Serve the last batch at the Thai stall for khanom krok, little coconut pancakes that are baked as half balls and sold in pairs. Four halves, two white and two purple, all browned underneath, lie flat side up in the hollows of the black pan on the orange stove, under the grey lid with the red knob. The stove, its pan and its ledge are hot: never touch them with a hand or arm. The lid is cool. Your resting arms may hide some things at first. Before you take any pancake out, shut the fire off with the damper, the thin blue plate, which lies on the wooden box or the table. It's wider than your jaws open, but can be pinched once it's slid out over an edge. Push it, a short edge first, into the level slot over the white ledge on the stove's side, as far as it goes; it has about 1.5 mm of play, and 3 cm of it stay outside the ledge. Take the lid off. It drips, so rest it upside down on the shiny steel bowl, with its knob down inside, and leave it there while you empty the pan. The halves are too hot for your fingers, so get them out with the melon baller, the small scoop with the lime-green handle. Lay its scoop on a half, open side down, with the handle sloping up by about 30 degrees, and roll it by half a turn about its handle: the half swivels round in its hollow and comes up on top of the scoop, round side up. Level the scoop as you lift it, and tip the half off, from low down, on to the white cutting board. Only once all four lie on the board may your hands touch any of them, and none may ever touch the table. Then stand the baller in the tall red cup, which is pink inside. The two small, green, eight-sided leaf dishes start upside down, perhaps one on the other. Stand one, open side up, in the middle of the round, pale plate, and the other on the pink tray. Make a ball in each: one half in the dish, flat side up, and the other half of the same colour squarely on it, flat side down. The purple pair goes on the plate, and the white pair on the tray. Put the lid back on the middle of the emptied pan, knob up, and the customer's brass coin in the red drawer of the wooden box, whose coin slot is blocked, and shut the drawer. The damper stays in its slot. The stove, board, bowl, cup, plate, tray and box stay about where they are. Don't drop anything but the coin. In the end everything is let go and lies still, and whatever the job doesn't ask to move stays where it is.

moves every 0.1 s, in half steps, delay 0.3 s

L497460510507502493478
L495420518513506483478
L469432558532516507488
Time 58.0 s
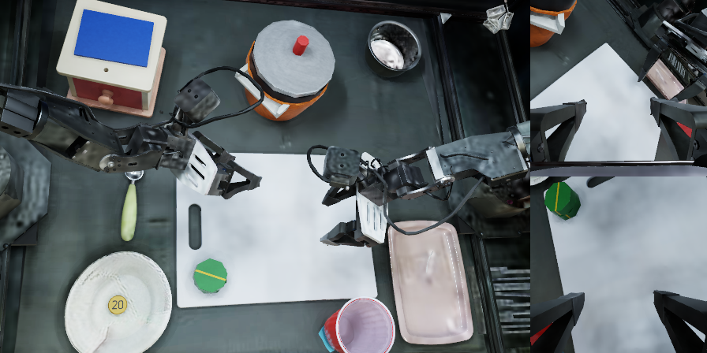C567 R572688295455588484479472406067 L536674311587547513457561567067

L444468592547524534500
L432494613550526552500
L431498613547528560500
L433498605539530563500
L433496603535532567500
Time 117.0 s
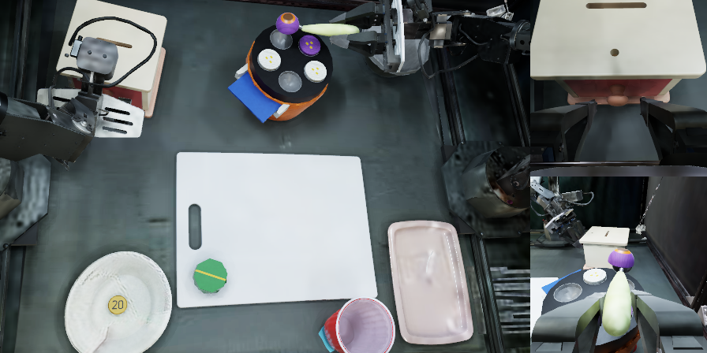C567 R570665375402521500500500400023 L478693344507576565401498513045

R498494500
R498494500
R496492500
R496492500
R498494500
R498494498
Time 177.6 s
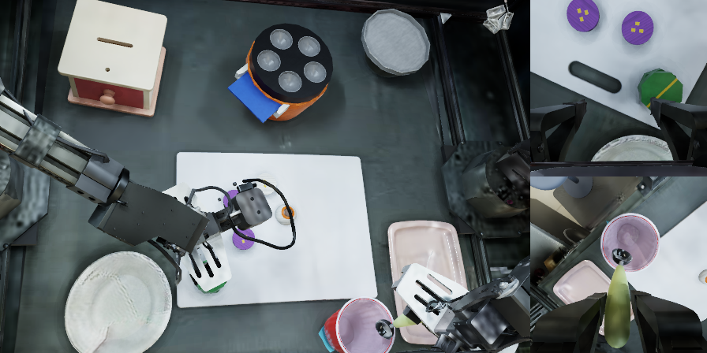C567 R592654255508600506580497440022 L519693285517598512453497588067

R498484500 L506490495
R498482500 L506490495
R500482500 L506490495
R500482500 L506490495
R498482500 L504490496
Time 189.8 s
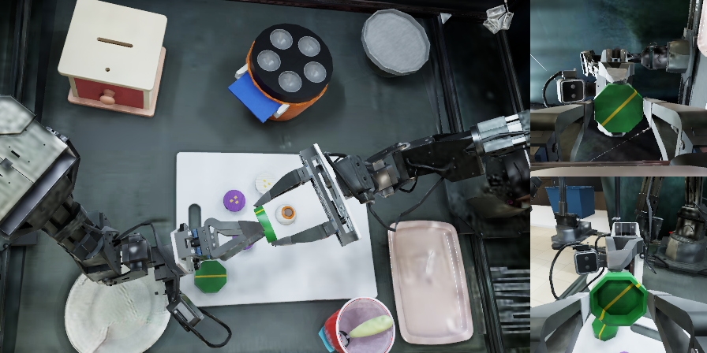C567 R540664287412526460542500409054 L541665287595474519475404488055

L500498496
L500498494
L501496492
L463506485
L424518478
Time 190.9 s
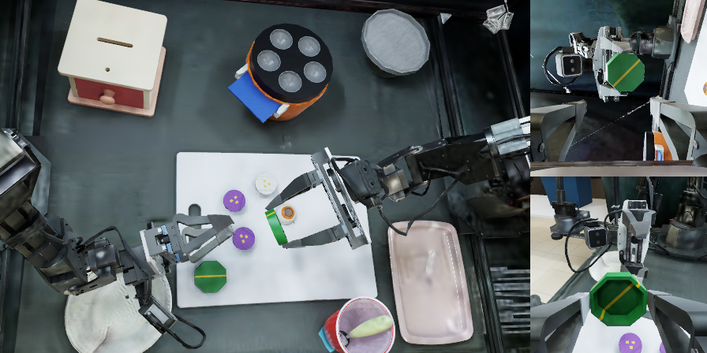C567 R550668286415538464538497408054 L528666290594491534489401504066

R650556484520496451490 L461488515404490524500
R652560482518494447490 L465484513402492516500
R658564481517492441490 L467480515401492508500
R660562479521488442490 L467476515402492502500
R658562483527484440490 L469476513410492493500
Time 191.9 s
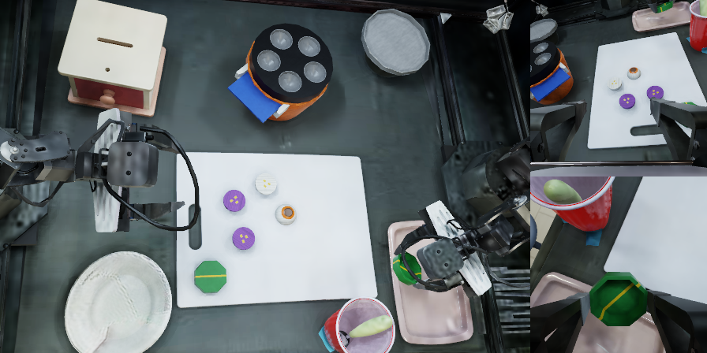C567 R614689276474595482547497412054 L509661304585551513492489599066

R536554501516494481490 L507498489502506500500
R518550503509498491490 L507498489504508500500
R510534505504498496490 L507496489504508500500
R509520509 L507496491504506500500
R511514511 L509496491504506498500
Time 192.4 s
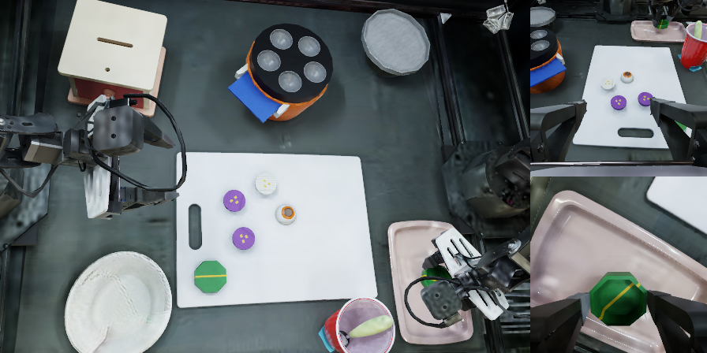C567 R628700273498600497553499415054 L508660304586550508491500600066

R511512511506498497490 L509496491504506498500
R511512511506498497490 L507496491504506498500
R511510511504498496490 L507498493504506500500
R511510513 L507498491504506500500
R509510511 L507498493504504500500
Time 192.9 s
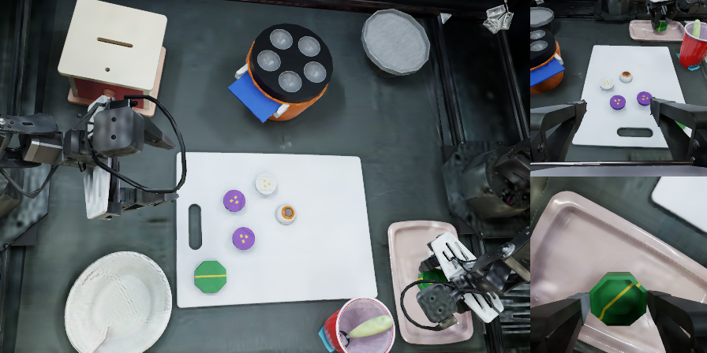C567 R628701273497600497553499415054 L508660304587549508491500600066

R509510513 L509498491504506500500
R509510513 L509498491504506500500
R511510513504500496490 L509496491504506500500
R511510513504500496490 L509496491506506499500
R509510513506500497490 L509496491506506499500
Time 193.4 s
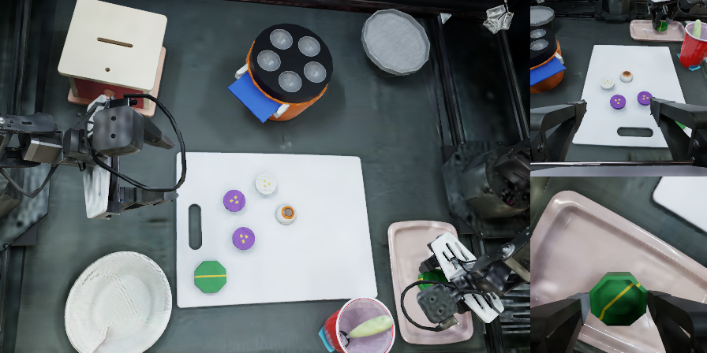C567 R628701273497600496553498415054 L508660304586550508491500600066

R509510513506500497490 L507496489504506500500
R509510513 L507498491504506500500
R509508511 L507498489504506500500
R509508511 L507496489506506500500
R507508509 L507496489506506500500
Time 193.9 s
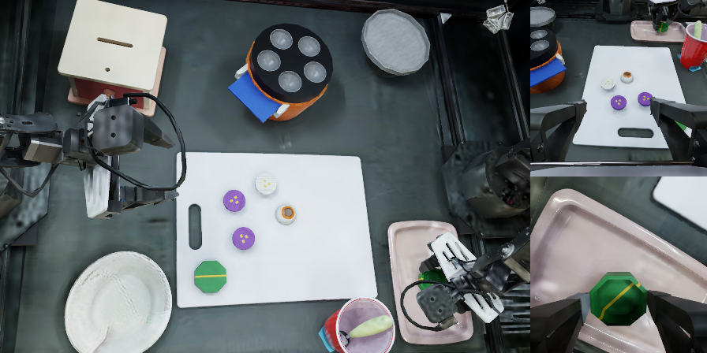C567 R628701273498600497553498415054 L508660304586550508490500600066

R507508509 L509496487504508498500
R507508509 L509496487504508498500
R507506507 L509496489504506500500
R507506509 L507498491504506500500
R507506507 L507496491504506500500
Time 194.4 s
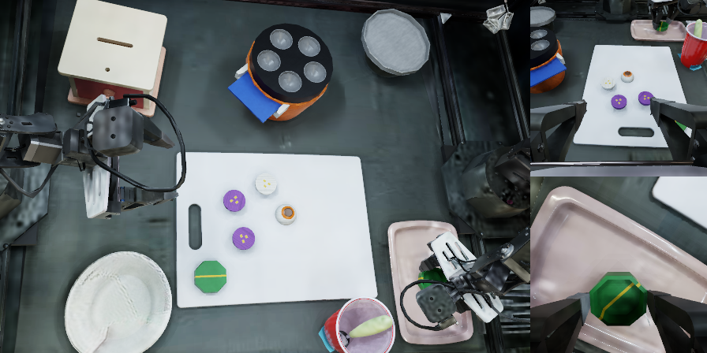C567 R628702273498600498553499415054 L508660304587549508491500600066

R507506507 L509496489504506500500
R507506507 L509496491504506498500
R507506507 L509494491504506498500
R507506507 L509496491504506500500
R507506509 L509496491504506500500
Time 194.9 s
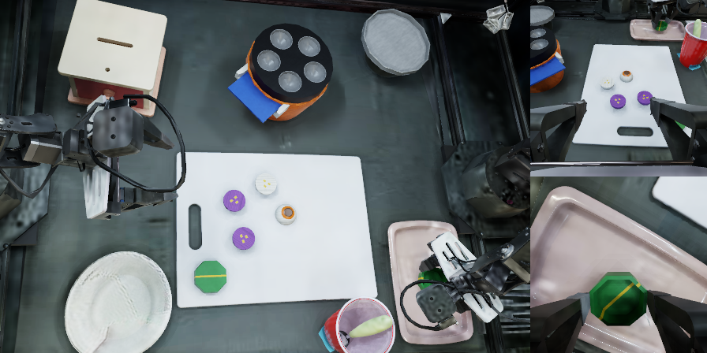C567 R629702273498600498553499415054 L508660304586550508491500600066

R503504506 L509496491504506498500
R502502504 L509494491504506498500
L509496491504506500500
L507498491504506500500
L509496491504506498500
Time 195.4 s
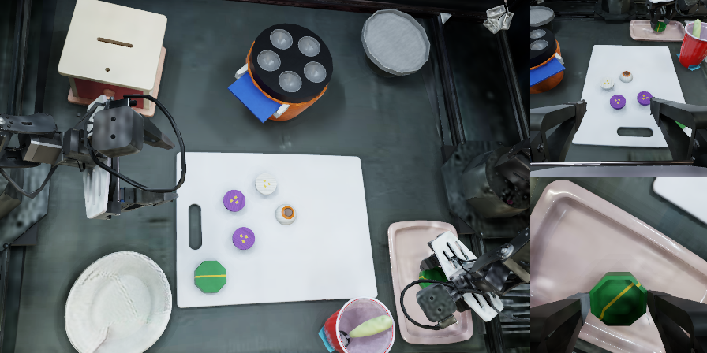C567 R629702274499600499553499415054 L508660304587550508491500600066

L509496491506506499500
L507496491506506500500
L507498491504506500500
L507498489504506500500
L509496489504506500500
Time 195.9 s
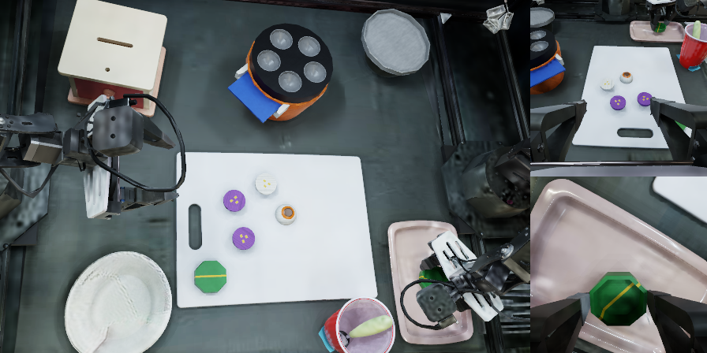C567 R629702274499600499553500415054 L508660304586549508490500600066

L509496489504506500500
R500510500 L509496489504506498500
R500520500 L509494491504506498500
R500522500 L507496489504508500500
R498518500 L507498489504506500500
R500510500 L509496489504506498500
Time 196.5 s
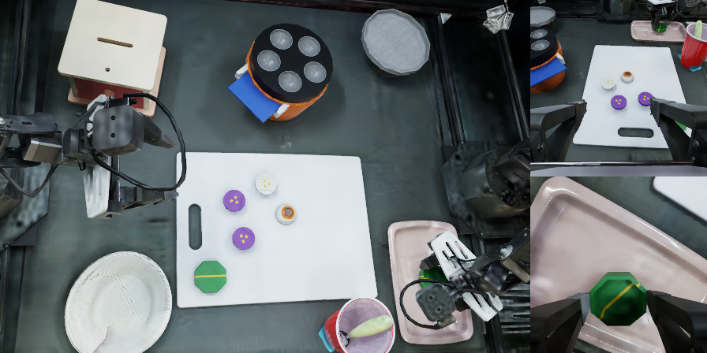C567 R630704274499600499553500415054 L508660304587549509490500599066

R500504500 L509496489504506498500
R498502500500500500514 L507498489506508500500
R498502500500500500514 L507498489504508500500
R498500500500500500510 L507498489504506500500
L507498489504506500500
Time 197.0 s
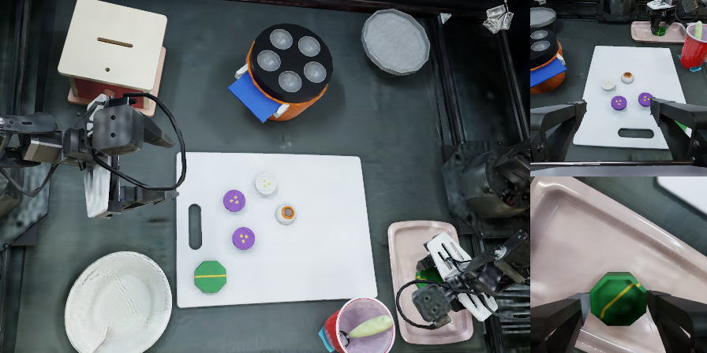C567 R630706274499600499553500415056 L508660304587549509490500600066

L507498491506506500500
L507496489504506500500
L507496489504506500500
R498474500 L509496489504508498500
R498450500 L509496487504508498500
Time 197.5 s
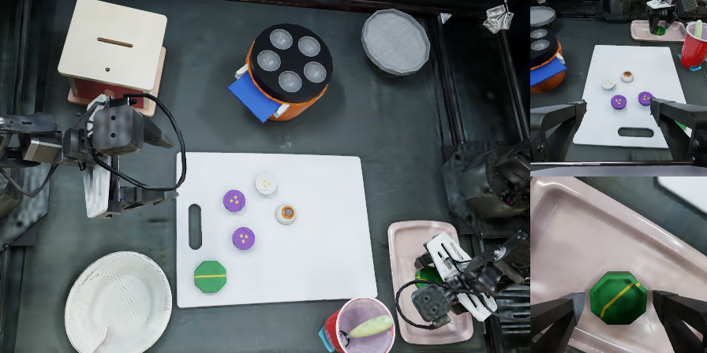C567 R630706274499600499553500415065 L508661304586550509490500599066

R484414495496502504500 L509496487504508498500
R470394494496504506500 L507498491504506500500
R428390496493510511500 L507498491504506500500
R392396497493514515500 L507498491506506500500
R366408499493520517500 L507498491506506500500
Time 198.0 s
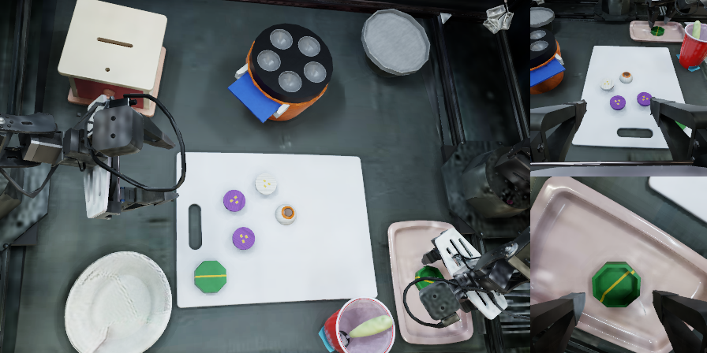C567 R629695275500600500553500415065 L508660304587549508491500600066

R356418500492522519500 L507498491506506500500
R350434500492522519500 L507496491504506500500
R345446501492522519500 L507496491504506500500
R341462501492522519500 L509496489504506498500
R337474501492522521500 L509496489506506499500
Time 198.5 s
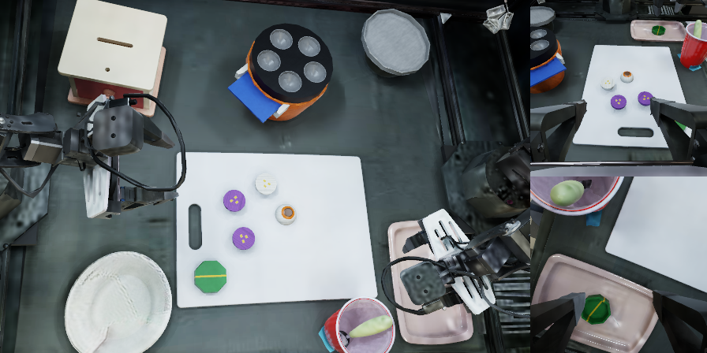C567 R602677275488599497540502409065 L508661304586550508490500600066

R338490499492522521500 L509496489506506500500
R337502501492522523500 L507498489506508500500
R340518499492522523500 L507496489504508500500
R341530501492522521500 L509496489504508500500
R348542499492522521500 L509496489504506500500
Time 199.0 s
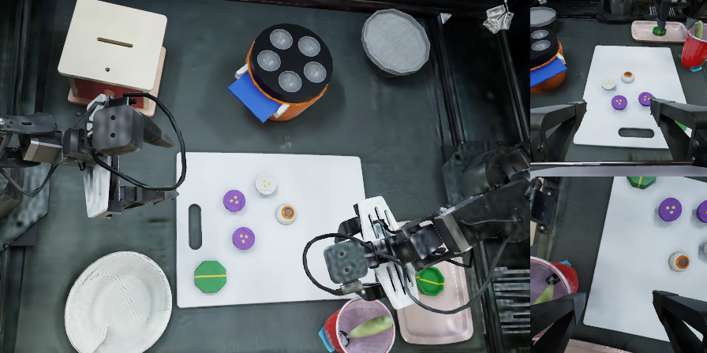C567 R569676276475597496525502403065 L508660304586550509490500599066

R353548502492522521500 L509494491504506498500
R378546500492518519500 L509494491504506498500
R400540500495514518500 L509496491504506498500
R436526499495508514500 L509496489504506500500
R460518499495504512500 L507496489504506500500
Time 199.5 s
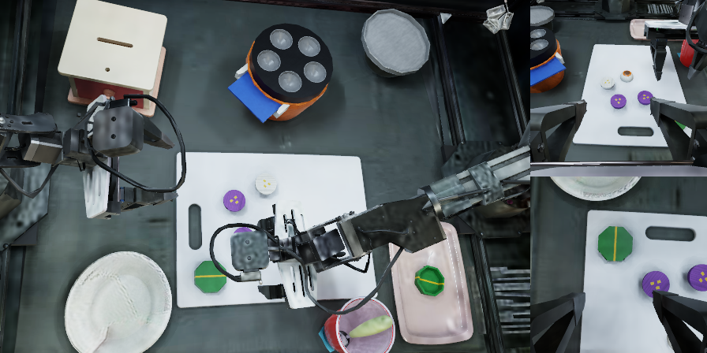C567 R538690277464593497509500400065 L508661304586550508491500600066

R476498498497502510500 L507496491504506500500
R484486499497502508500 L509496491504506498500
R488478499498500506500 L509496491504506498500
R488476499498500506500 L509496489504506498500
R488476499498502506500 L509496491504506500500
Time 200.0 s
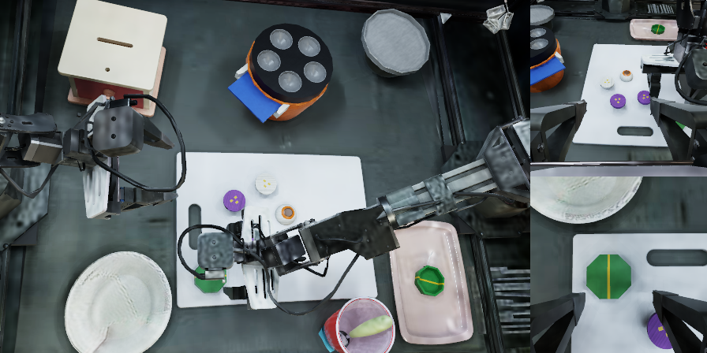C567 R531699277461592497505500400065 L508661304586550508491500600066

R488474499498502506500 L507498491504506500500
R488474499498500506500 L507498491504506500500
R488474499497500508500 L507496491506506500500
R488474499497500508500 L507496491504506500500
R488474499498502506500 L509496489504506498500
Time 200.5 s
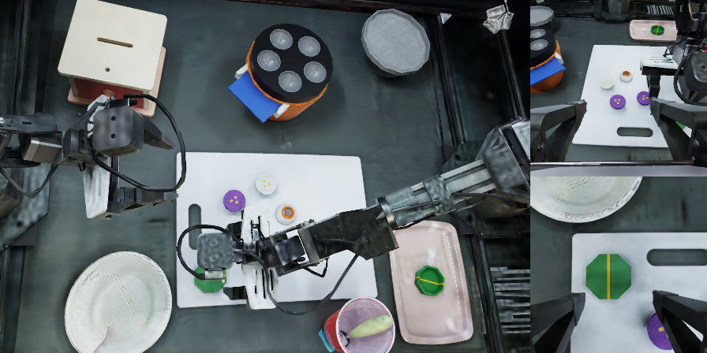C567 R532699276461592497505499400065 L508661304586550508491500600066

R490476501 L509496491504506498500
R490474499498500506500 L509496489506506499500
R488472499498500506500 L509496489504506500500
R488474499498502506500 L507498489504506500500
R488472499497502508500 L507498489504508500500
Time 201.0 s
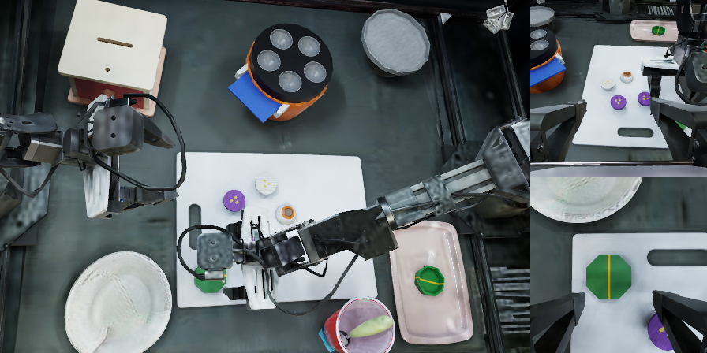C567 R531699276461592497505499400065 L508660304587549509490500600066

R488472499497500508500 L507498489506508500500
R488474499498500506500 L507496489504506500500
R490474499 L509496491504506500500
R490472499498500506500 L509496491504506498500
R488472499497500508500 L509494489504506498500
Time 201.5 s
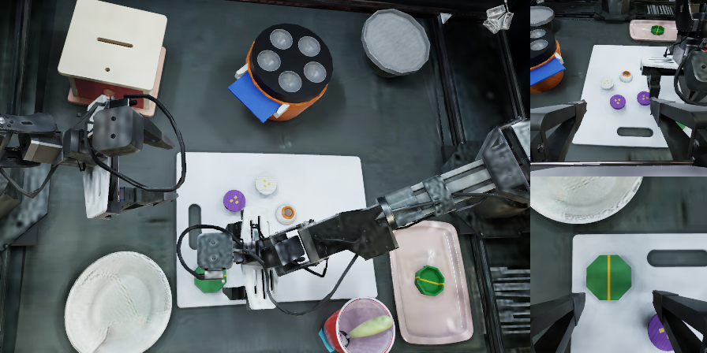C567 R531699276461592497505499400065 L508661304586550508491500600066

R488474499497500508500 L509496491506506499500
R488474499498500506500 L507496491506506500500
R490476501 L507496489504506500500
R490474501498502506500 L507498487504506500500
R488472501498502506500 L509496487504508500500
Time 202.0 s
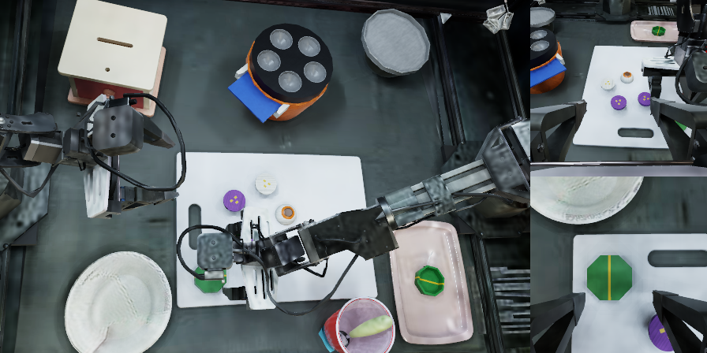C567 R531699276461592497506499400065 L508660304586549509490500600067

R490474501498502506500 L509496487504508500500
R488472501498502506500 L509496489504506498500
R488474501498502506500 L509494491504506498500
R488472499497502508500 L509496491506506500500
R486472499497502508500 L507498491504506500500
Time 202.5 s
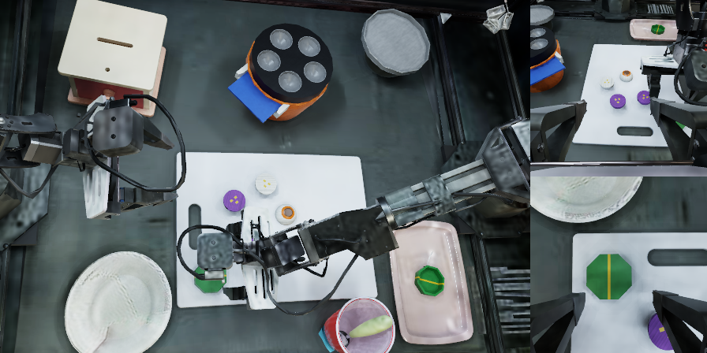C567 R532699276461592497506499400065 L508660304586550508490500600067

R488474499498500506500 L507496489504506500500
R490472499498500506500 L509496489504508500500
R488472499498500506500 L509496489506508499500
R488474501498500506500 L509494491504506498500
R488472499497502508500 L509494491504506498500
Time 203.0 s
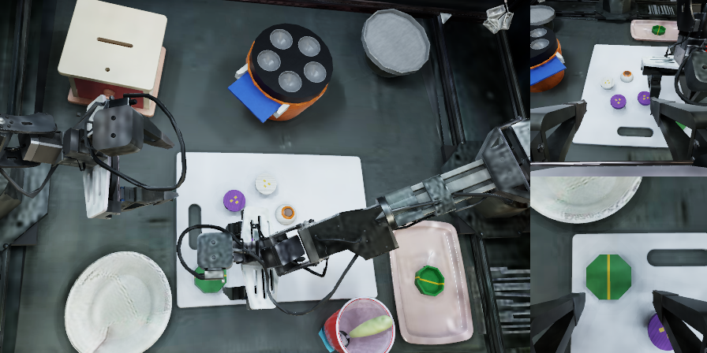C567 R532699276461592497505499400065 L508661304586550508491500600067

R488472499497500508500 L507496489504506500500
R488474501500500506500 L507498489504506500500
R490474499498500506500 L509498489504506500500
R490472499498502506500 L509496489504506498500
R490474499498500506500 L509496489504506498500
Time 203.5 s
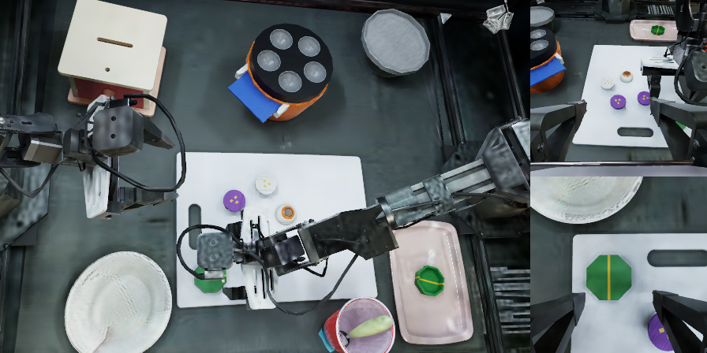C567 R531699276461592497505499400065 L508661304586550508491500600067

R488474499498500506500 L507498489504506500500
R488474497498500506500 L507498487504508500500
R488472499497500508500 L507498489504508500500
R488472497497500508500 L509496489506508500500
R488474499498500506500 L507498491506506500500
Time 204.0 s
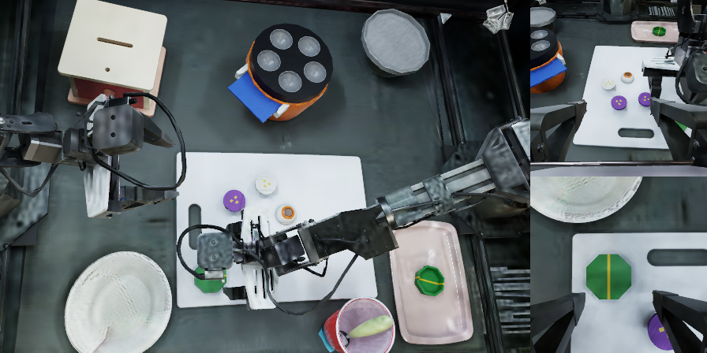C567 R532699276461592497505499400065 L508660304586550509490500599067

R490474501500502506500 L507496491504506500500
R490472499498502506500 L509496491504506500500
R488472499498500506500 L509496489504506498500
R488474497498500506500 L509494491504506498500
R488472497497500508500 L509494489504506498500
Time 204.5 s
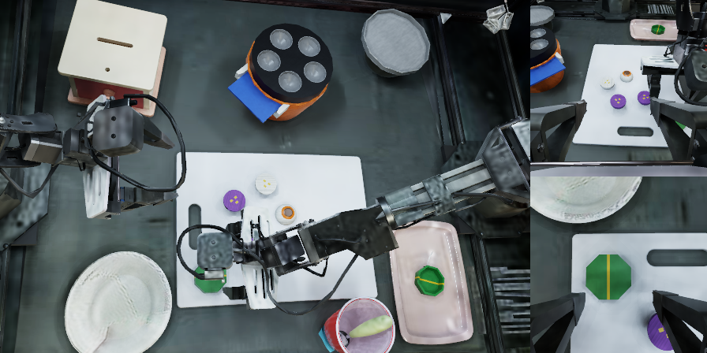C567 R531699277461592497505500400065 L508661304586550508491500600067

R488472497497500508500 L507496489504506500500
R488474497498500506500 L507496489506506500500
R490474497498500506500 L507496489504506500500
R488472499498500506500 L509496487504508498500
R488472499498500506500 L509494489504508498500
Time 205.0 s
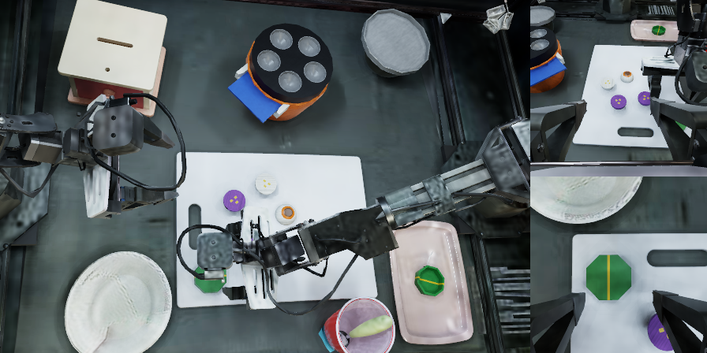C567 R531699276461592497505499400065 L508661305586550509490500599067

R488472499497500508500 L509494489504506498500
R488472499497500508500 L507498489504506500500
R488474499498502506500 L507498489506506500500
R490474499498502506500 L507498489504506500500
R490472499498500506500 L509496489504506500500
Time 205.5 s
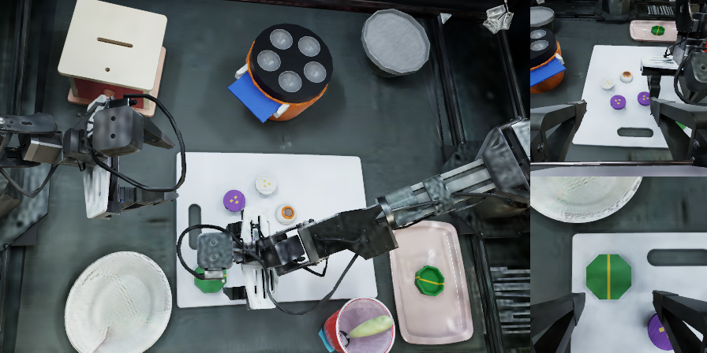C567 R531699276461592497506499400065 L508660304586550508490500600067

R488472499498500506500 L509496489504508500500
R488474499500500506500 L509496489504506500500
R488472499497502508500 L509496489504506498500
R486472497497500508500 L509494489504506498500
R488472497497500508500 L509496489504506500500
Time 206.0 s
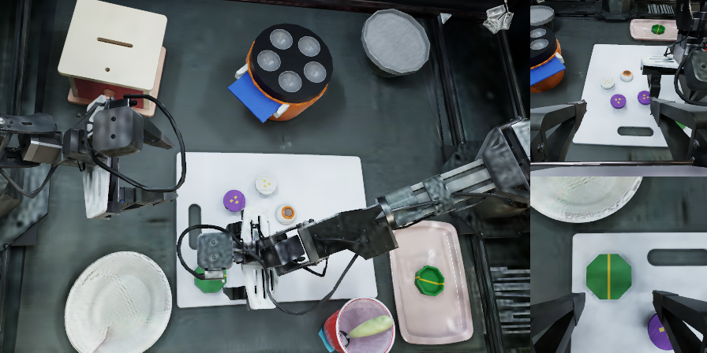C567 R532699277461592497506499400065 L508661304586550508491500600067

R488472497498502506500 L507498489504506500500
R490472497498502506500 L509496489504506500500
R473472488497500508500 L509496489504508500500
R456472478497500510500 L509496487504508500500
R454480478497500510500 L509496489504506498500
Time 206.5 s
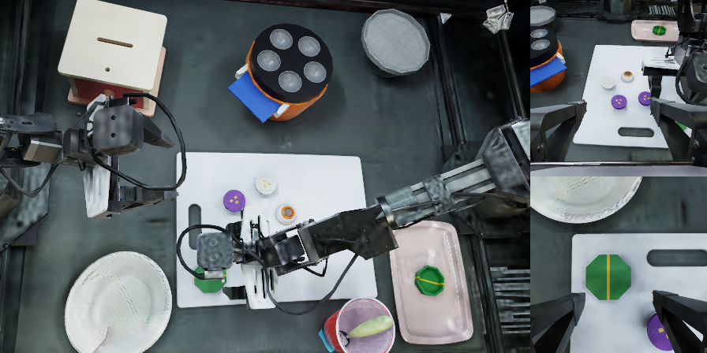C567 R532699277461592497505500400065 L508660304586550509490500599067

R459484481497500510500 L509494491504506498500
R473484484497498510500 L509496489506506499500
R481486486497498508500 L507498489504506500500
R485480489497500508500 L507498489506508500500
R487474489497500508500 L507498489504506500500
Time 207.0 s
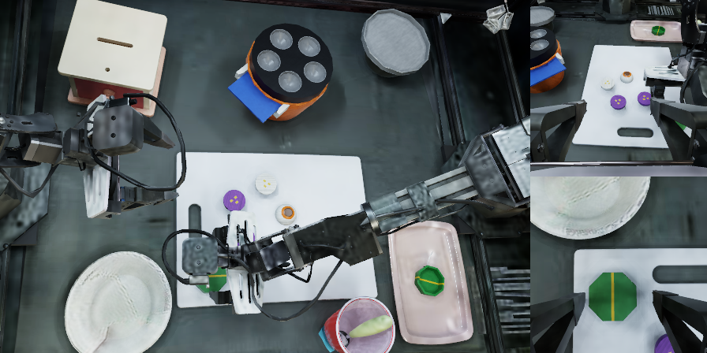C567 R526701275460592497505500400065 L508660304587549509490500600067

R487468489497500508500 L509496489504506500500
R489468489497498508500 L507496489504506500500
R489468489495498508500 L507498489504506500500
R489470489495500508500 L509496489506508500500
R489468491497500508500 L509496489506508500500
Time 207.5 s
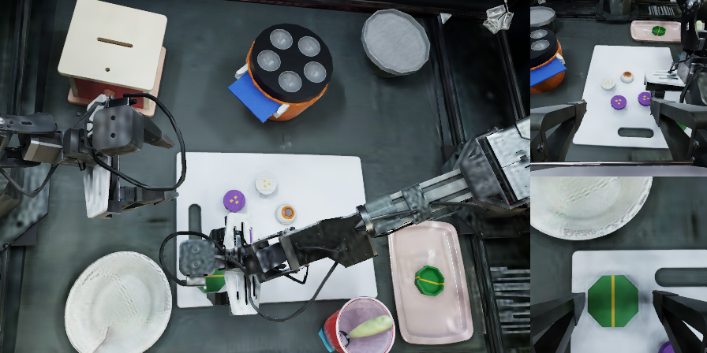C567 R525703275460591498505500400065 L508660304586550509490500599067

R489470491497500508500 L509496489504506498500
R489470491497500508500 L509494489504506498500
R491470491497500508500 L509494489504506498500
R491470491497500508500 L507498489504508500500
R491470489498498506500 L507496489504508500500
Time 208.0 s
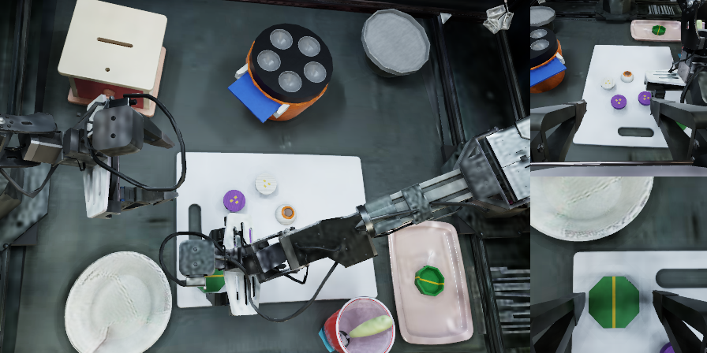C567 R525702274459591497505499400065 L508660304586549509490500600067

R493470489498498506500 L509496489504506500500
R493472491498500506500 L509496491504504500500
R491470491497500508500 L509496491504506498500
R491470491497498508500 L509496489504506498500
R491470489498498506500 L509494489504506498500
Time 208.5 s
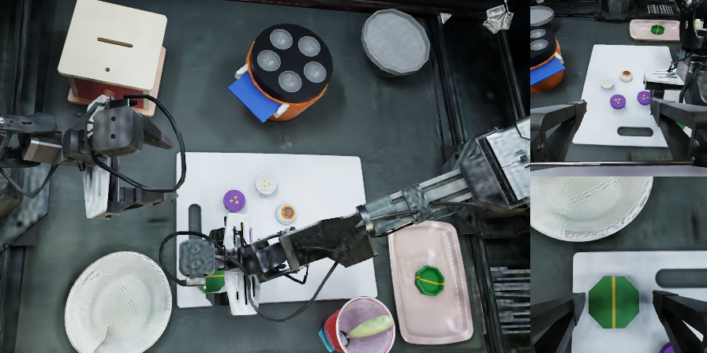C567 R525702274459591497505499400065 L508661304586550508490500600067

R493470491498500506500 L507496489504506500500
R493472491498500506500 L507498487504508500500
R491470491497500508500 L507498487504508500500
R491470491497498508500 L509496489506508500500
R491470489498498506500 L509496489506506500500
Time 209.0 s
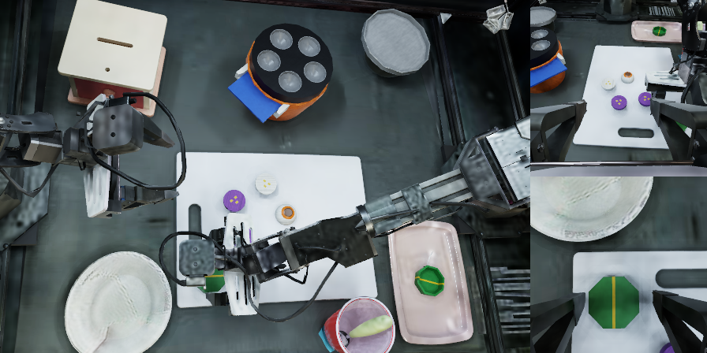C567 R525702274459591497505499400065 L508660304586550509490500599067

R493470491498500506500 L507496489504506500500
R493472491498500506500 L509496491504506500500
R491470491497498508500 L509496487504508498500
R491470491497498508500 L509494489504506498500
R491470491498500506500 L509494489504506498500
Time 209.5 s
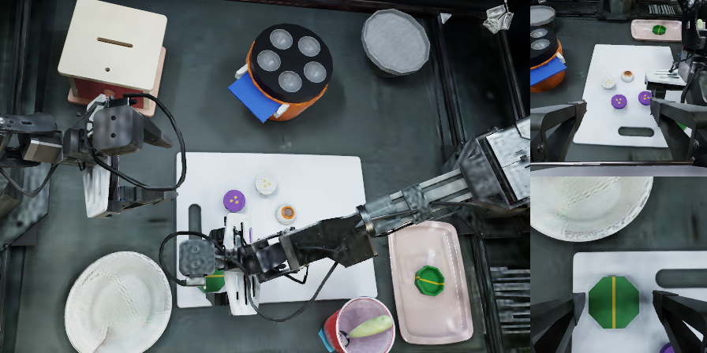C567 R525702274459591497505499400065 L508661304586550508490500600067

R493470491498500506500 L507496489504506500500
R493472491498500506500 L509496489504506500500
R491470491497498508500 L507496489504506500500
R491470491497498508500 L509496489506506500500
R491470491498500506500 L509496489506508499500
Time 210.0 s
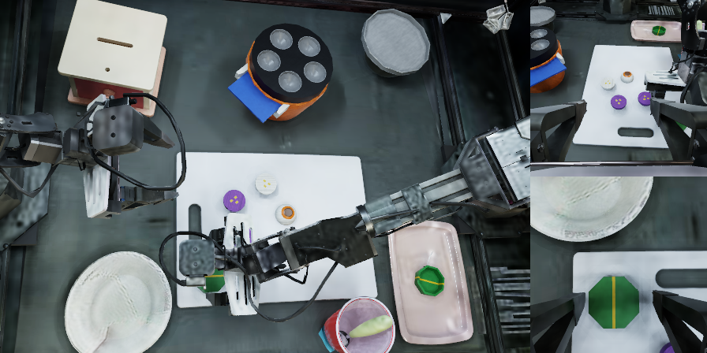C567 R525702274459591497505499400065 L508660304586550509490500599067

R493470491498500506500 L509496487504508498500
R493472491498500506500 L509496487504508498500
R491470491497498508500 L507496489504506500500
R491470491497498508500 L507498491504506500500
R491470491498500506500 L507496489504506500500
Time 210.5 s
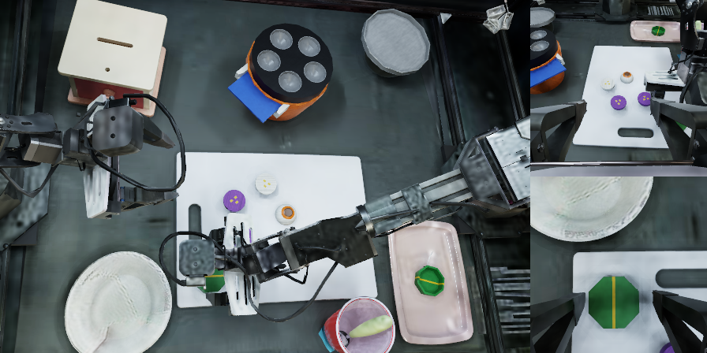C567 R525702274459591497505499400065 L508660304587549508491500600067

R493470491498500506500 L509496489504506500500
R493472491498500506500 L509496489504506500500
R491470491497498508500 L509494489504506498500
R491470491497498508500 L509494489504506498500
R491470491498500506500 L509496489504508500500
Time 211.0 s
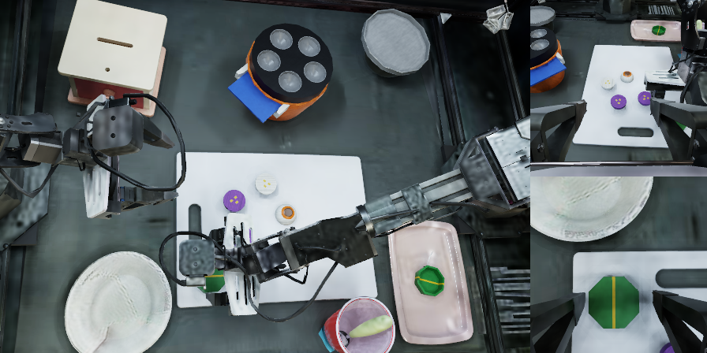C567 R525702274459591497505499400065 L508661304586550508490500600067

R493470491498500506500 L507496489504508500500
R493472491498500506500 L509496489504506498500
R491470491497498508500 L509494491504506498500
R491470491497498508500 L509496491506506500500
R491470491498500506500 L507498489504506500500
